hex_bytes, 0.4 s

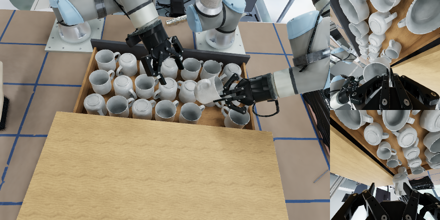R 63 532 423, 48 74 -48, 65 6 76, 87. L 212 580 378, -76 64 11, 24 43 -87, 8. Camera 795, 6 87 49, 100 -7 0

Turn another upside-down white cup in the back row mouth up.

8567D680F7B7A3C51900082984783875A9E0B20FFC
